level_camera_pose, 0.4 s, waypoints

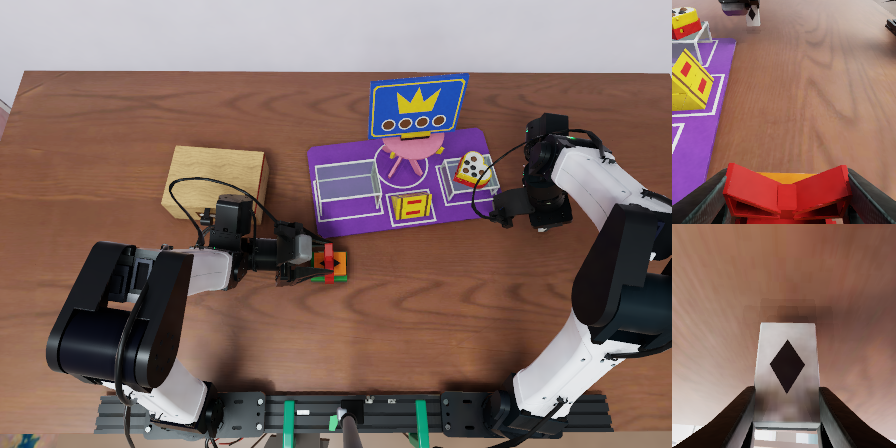R 428 729 292, 49 87 -4, 0 5 100, 29. L -12 710 199, 97 26 3, 3 0 -100, 50. Camera 793, 1 94 35, 100 -1 0
R607682323549587496500505600029 L497678300597526503503500400050

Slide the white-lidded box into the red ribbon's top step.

R607678325550587501500499600000 L497678300596527502502498400008
